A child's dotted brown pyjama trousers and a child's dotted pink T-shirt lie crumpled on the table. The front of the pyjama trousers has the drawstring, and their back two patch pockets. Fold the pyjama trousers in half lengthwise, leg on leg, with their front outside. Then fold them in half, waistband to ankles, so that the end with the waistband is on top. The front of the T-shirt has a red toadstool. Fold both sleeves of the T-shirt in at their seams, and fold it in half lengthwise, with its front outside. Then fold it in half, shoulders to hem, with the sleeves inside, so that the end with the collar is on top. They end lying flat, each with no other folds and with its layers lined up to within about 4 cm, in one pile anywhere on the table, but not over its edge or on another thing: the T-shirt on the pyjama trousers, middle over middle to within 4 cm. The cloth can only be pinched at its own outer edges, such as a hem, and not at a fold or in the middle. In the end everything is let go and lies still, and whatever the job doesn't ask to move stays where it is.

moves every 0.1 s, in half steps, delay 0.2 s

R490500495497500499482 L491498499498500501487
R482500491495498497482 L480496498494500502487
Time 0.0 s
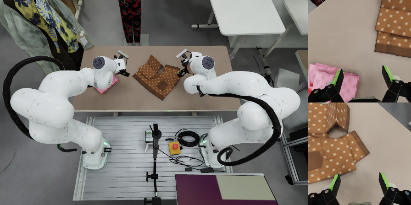C565 R552752434478584550575481564088e604643312 L445757434519586548587509451088e398644312

R463500483490498495468 L461488498488498502477
R452500478487498492477 L450484496484498501487
R440500474484498491473 L444482496482500502476
R443500475482498491483 L443482494482500502486
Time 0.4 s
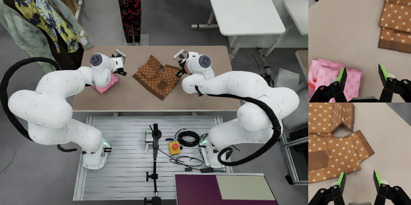C565 R544753430480588544573483566057e603643312 L438756433516589542587507452065e396644311

R443506475482498491491 L442482496482500504477
R440510474485496492500 L439482495482498504485
R440516474487496492500 L437486496482498504489
R443518475485498492500 L439488495482500504500
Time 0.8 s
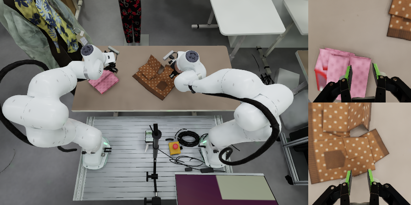C565 R530754423485594531570488570039e599644316 L423752432514595528588501452042e393645308

R443520475485498492500 L437494496485500505500
R441520476485498492500 L436500498487498506500
R443520475487498492500 L437504500490498508500
R441518476487498492500 L436502498490500508500
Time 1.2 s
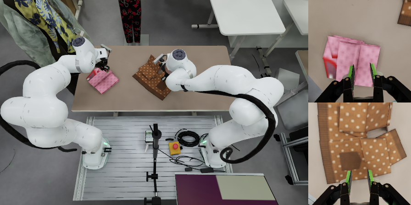C565 R518759417490597520568492573039e594645324 L410752431510598518588500453039e393645309

R443518475487498492500 L436500498487500506500
R443520475485498492500 L436500498487498506500
R446522478487498492500 L439500500487498506500
R454520482489498493500 L447502499489500506500
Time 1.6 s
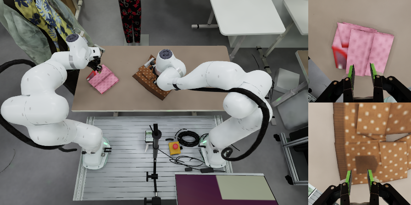C565 R506763411495599510566496575039e589647332 L397752430505599510589500454039e393645312

R466516488492498496500 L460500501493500504500
R475512489495498497500 L469500502495500504500
R480512492495500497500 L474500498495500504500
R478514491497500497500 L472500499
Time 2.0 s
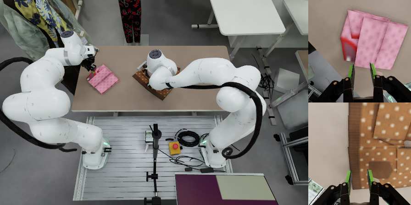C565 R499766408497600504565499576039e584650338 L389752430502600505589500455039e393645315

R482512496497500497500 L477498501496500501500
R488508496 L483500499
R493504498 L488500502497500503500
R493504498499500498500 L487500500
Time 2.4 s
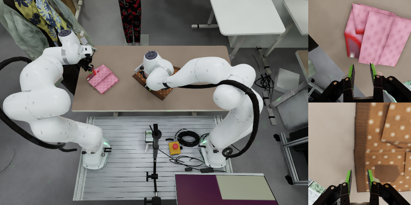C565 R496769406498600502565500576039e582651341 L385752429502600502589500455039e393645317

R491508497497498497500 L485500501497500503500
R486510496 L484498501
R491506499 L488500502
L494500500
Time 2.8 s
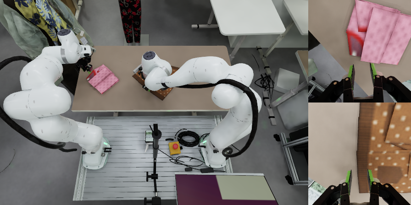C565 R494770405500600500564500577039e581652342 L383753430500600501589500455039e393645318

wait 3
R500506500
R500512500
R497516499
R496518499
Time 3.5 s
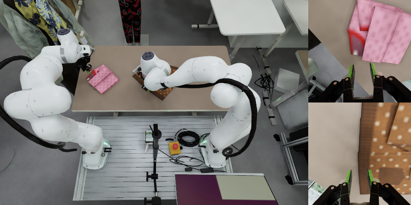C565 R494771405500600500564500577039e580653343 L382753429500600501589500455039e393645318

R498516501
R498516501
R498516501
R498516501
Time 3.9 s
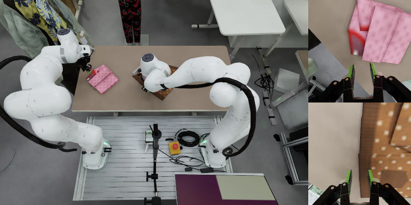C565 R493774405500600500564500577039e580654345 L382753429500600501589500455039e393645318

R501516502
R501516502
R498518501
R498516501
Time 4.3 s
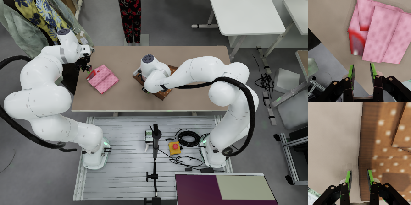C565 R493777405500600500564500577039e579654346 L382753429500600501589500455039e393645318

R498514501
R498514501
R498518501
R500500500
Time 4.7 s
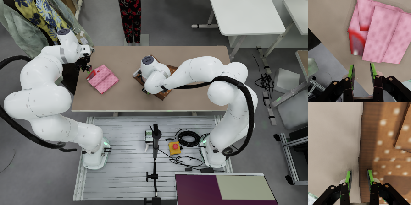C565 R493779405500600501564500577039e579655346 L382753429500600501589500455039e393645318

R500500500
hold
hold
R500502500500500500461
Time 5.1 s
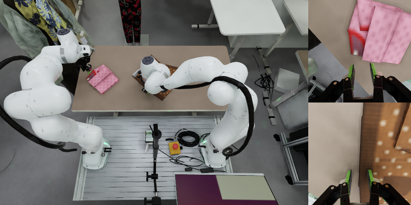C565 R493779405500600501564499577039e578655346 L382753429500600501589500455039e393645318

R500502500500500500461
R499502498500500500464
R498504494500500500474
R501506496500500500483
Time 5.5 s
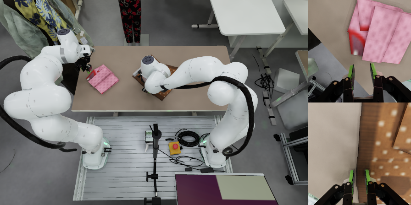C565 R493778406500600501564499577017e579655346 L382753429500600501589500455039e393645318

R503504501500500500488
R503504501500500500489
R503504501500500500489
R501504502
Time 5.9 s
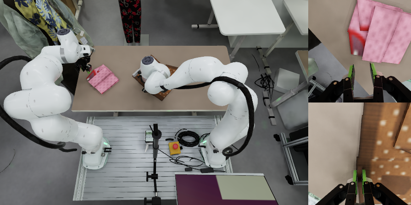C565 R493778405500600501564499577012e579654345 L382753429500600501589500455039e393645318

R501504502
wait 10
R503488503
R506472506
R517438520
R527414529
R537416542494500502490
R543432547491500505490
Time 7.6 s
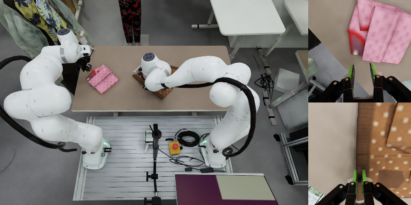C565 R496768409500600502564499577012e581653344 L382753429500600501589500455039e393645318

R543456551485500511490
R541464545480498517490
R521480525487498513490
R516490522484500514490
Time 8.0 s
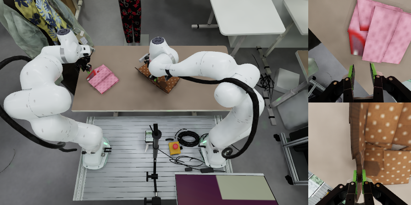C565 R506757420491599491564513576012e586651343 L382753429500600501589500455039e393645318

R513496521477500518490
R528500539470500525490
R527504537470498525490
R513508521470498525490
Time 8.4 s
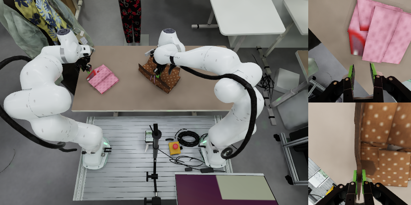C565 R511756426479595477562531572012e588653349 L382753429500600501589500455039e393645318

R515506525470500525490
R520510529471500527490
R518518528471498527490
R518524528472498524490
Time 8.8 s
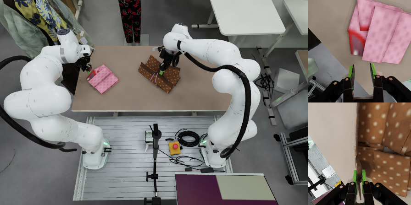C565 R515759431463583457553556563012e591660361 L382753429500600501589500455039e393645318

R518524530472498524490
R515520527475500521514
R512516523477500520500
R505504515487498513517
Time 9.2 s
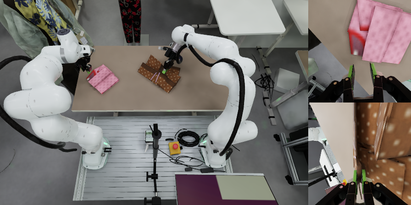C565 R520766436450565442542576549012e595671374 L382753429500600501589500455039e393645318

R504496511494498506508
R506476511500500500513
R513466515501500497511
R516460518508500493509
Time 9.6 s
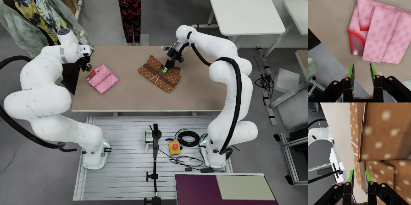C565 R522765439447558438537581545035e597677379 L382753429500600501589500455039e393645318

R515460514513500489500
R503476501521500482500
R495496491526500477500
R489508485529500473500
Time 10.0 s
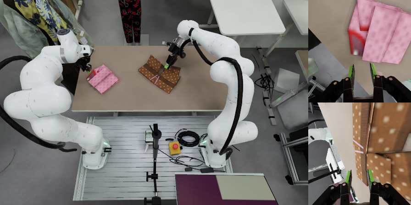C565 R524759442453570446544572554040e595671374 L382753429500600501589500455039e393645318

R491504486530500475500
R496500489530500475500
R496502487530500475500
R492506488530500475500
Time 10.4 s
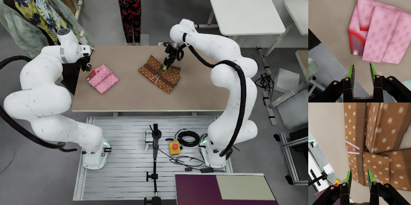C565 R522759440466585460554552566040e592663365 L382753429500600501589500455039e393645318

R492506490530502475500
R495510491530502475500
R497516491528500476500
R497512492516500486500
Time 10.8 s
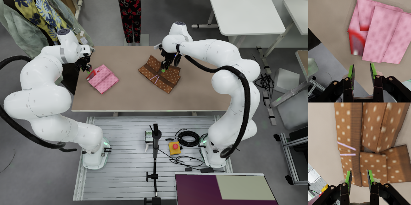C565 R520761438482596480562527574040e589656355 L382753429500600501589500455039e393645318

R499510498511500490500
R503508503511500490500
R497512497515500489500
R496510493513502489500
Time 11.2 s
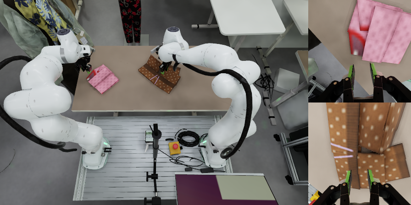C565 R520764437492599491563512576040e587654351 L382753429500600501589500455039e393645318

R504504499508502493500
R500504500509500495500
R498506501510500492500
R499506496506500494500
